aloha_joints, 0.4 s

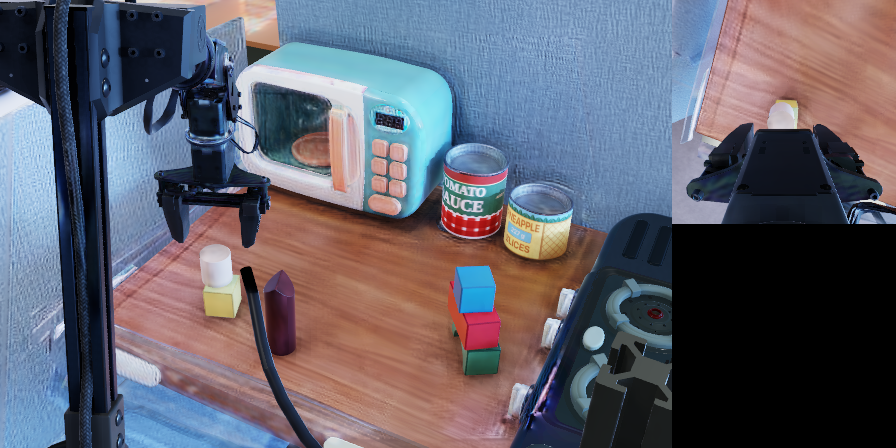R joints 26 17 11 0 62 1, 305 149 92, -2 1 -100, 42 -91 -1, 56. Camera -193 -265 541, 71 41 -57, 50 -87 0
[0.449, 0.294, 0.188, 0.008, 1.076, 0.015, 1.00]

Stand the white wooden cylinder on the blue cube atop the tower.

[0.458, 0.299, 0.207, 0.001, 1.042, 0.010, 1.00]
